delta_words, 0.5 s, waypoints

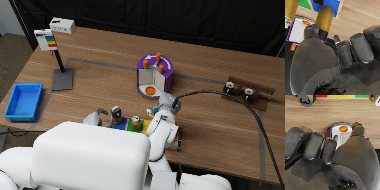R 57 943 619, -33 88 34, -72 0 -69, 48, tips -25 -127 246, -21 -186 246, -3 -139 141, 17 -141 135, 35 -148 125. L -140 1004 594, 47 74 47, -71 0 71, 48, tips -65 137 225, -63 195 226, -30 149 127, -9 151 124, 10 157 116. Camera 1093, 0 81 58, 100 0 0

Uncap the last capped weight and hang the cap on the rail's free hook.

R left 150 near 13 tipnear 2 ccw 15 tipright 2 open 2t500500500i500500500 L right 4 down 7 away 5 tipaway 0 open 3t500500500i500499500r500500500
